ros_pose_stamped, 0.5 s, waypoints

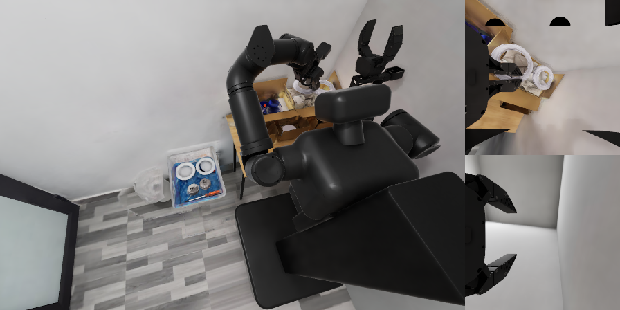R 328 -241 608, 28 11 95, 96 -11 -27, 108. L 462 -209 243, 28 -51 -81, -88 -47 -1, 9. Camera -206 369 885, 49 -11 -86, -23 -97 0
right_pose: {position: {x: 0.3279, y: -0.2406, z: 0.6079}, orientation: {x: -0.140, y: 0.055, z: -0.730, w: 0.666}}
right_gripper: {position: 0.1078}
left_pose: {position: {x: 0.4616, y: -0.2085, z: 0.2431}, orientation: {x: 0.816, y: -0.489, z: 0.265, w: 0.154}}
left_gripper: {position: 0.0088}

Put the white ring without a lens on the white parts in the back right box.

right_pose: {position: {x: 0.3274, y: -0.2403, z: 0.6075}, orientation: {x: -0.144, y: 0.055, z: -0.728, w: 0.668}}
left_pose: {position: {x: 0.4678, y: -0.2264, z: 0.2251}, orientation: {x: 0.817, y: -0.487, z: 0.265, w: 0.159}}
left_gripper: {position: 0.0000}
